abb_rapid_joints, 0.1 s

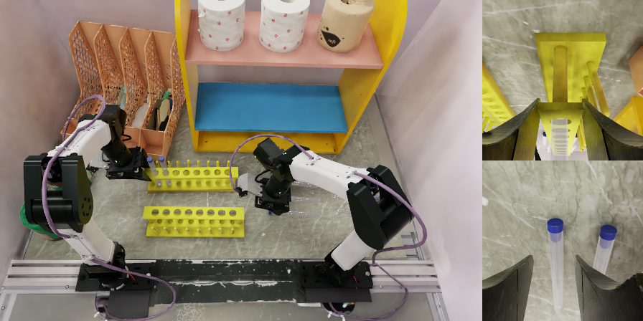R joints 37 92 55 -51 -13 -49, 193 -146 46, -8 21 -97, 99 -5 -10, 38. L joints 0 96 66 -60 8 -90, 289 251 79, -1 -13 -99, 100 2 -1, 37. Camera -187 2 942, 52 -4 -85, -2 -100 4
T_ROB_R: MoveAbsJ [37.4,91.9,55.4,-50.8,-12.8,-49.1], vmax, fine, tool0;
T_ROB_R: g_MoveTo 38.0;
T_ROB_L: MoveAbsJ [-0.3,95.8,65.7,-60.1,7.7,-90.2], vmax, fine, tool0;
T_ROB_L: g_MoveTo 36.7;

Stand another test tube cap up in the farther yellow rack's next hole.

T_ROB_R: MoveAbsJ [37.5,94.6,52.1,-45.0,-12.8,-49.1], vmax, fine, tool0;
T_ROB_R: g_MoveTo 37.6;
T_ROB_L: g_MoveTo 17.7;
